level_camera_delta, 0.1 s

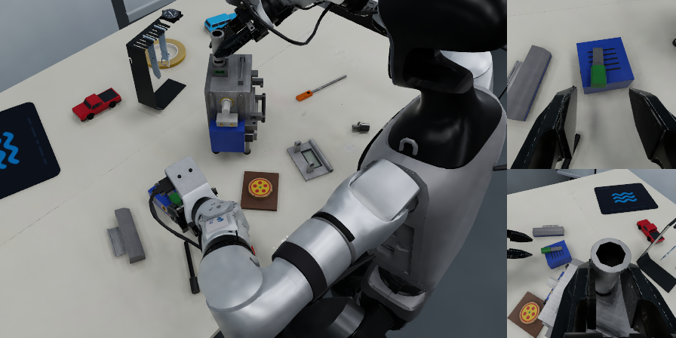R -66 474 644, -81 49 -31, -36 0 93, 22. L -123 635 420, -47 62 63, 80 0 60, 45. Camera 711, 0 79 61, 100 0 0

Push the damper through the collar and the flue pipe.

R501508501500500499478 L500500500500500500499
